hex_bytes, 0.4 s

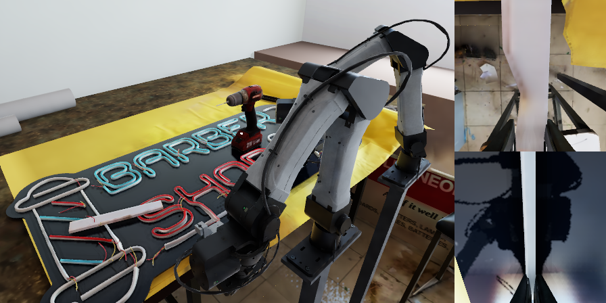R 251 540 820, 4 100 0, -66 3 75, 6. L 1 551 390, -21 95 25, 75 -1 66, 23. Camera 571, 0 52 85, 100 0 0

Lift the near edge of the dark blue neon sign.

8037FC77683D7FB7FBFFF8D87E083C81F7FE7AEFFF
